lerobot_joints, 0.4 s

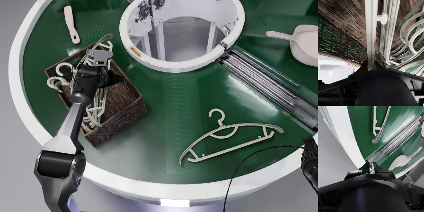R joints -14 45 -39 0 50 61, 204 -365 189, 62 -19 -76, 78 27 57, 5. L joints -6 115 -104 11 56 -8, 509 263 175, 60 15 -78, -1 98 18, 10. Camera 3 10 879, 48 7 -87, 1 -100 -7
{"right_j1.pos": -14.4, "right_j2.pos": 44.9, "right_j3.pos": -39.0, "right_j4.pos": -0.4, "right_j5.pos": 50.5, "right_j6.pos": 60.9, "right_grip.pos": 7, "left_j1.pos": -5.9, "left_j2.pos": 114.6, "left_j3.pos": -104.3, "left_j4.pos": 10.6, "left_j5.pos": 55.8, "left_j6.pos": -8.2, "left_grip.pos": 12}

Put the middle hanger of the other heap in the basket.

{"right_j1.pos": -14.4, "right_j2.pos": 44.9, "right_j3.pos": -39.0, "right_j4.pos": -0.4, "right_j5.pos": 50.5, "right_j6.pos": 60.9, "right_grip.pos": 7, "left_j1.pos": -2.7, "left_j2.pos": 114.1, "left_j3.pos": -103.7, "left_j4.pos": 16.5, "left_j5.pos": 53.0, "left_j6.pos": -10.1, "left_grip.pos": 0}
